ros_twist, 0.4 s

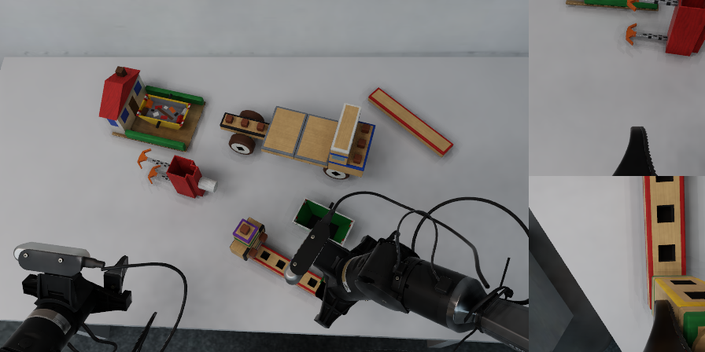R 160 -67 92, 15 22 -96, 84 -54 1, 31. L 172 275 173, 75 -11 -65, -16 -99 -2, 57. Camera 1 -6 849, 41 6 -91, 1 -100 -6

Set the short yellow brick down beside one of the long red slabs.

right_twist: {linear: {x: -0.005, y: -0.006, z: -0.016}, angular: {x: -0.04, y: 0.01, z: 0.01}}
right_gripper: {position: 0.000}
left_twist: {linear: {x: 0.000, y: 0.000, z: 0.000}, angular: {x: 0.00, y: 0.00, z: 0.00}}
left_gripper: {position: 0.058}
